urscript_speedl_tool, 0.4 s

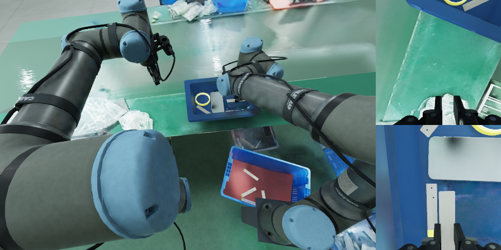R 215 701 504, 0 100 -5, -6 5 100, 18. L -180 535 502, 0 100 0, 46 0 -89, 17. Camera 797, -6 89 45, 100 7 0

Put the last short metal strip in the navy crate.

speedl(in_tool([-0.001, 0.004, 0.010, 0.00, 0.00, 0.00]), a=5) # right
rq_move(254) # right
speedl(in_tool([0.000, 0.000, 0.000, 0.00, 0.00, 0.00]), a=5) # left
rq_move(206) # left
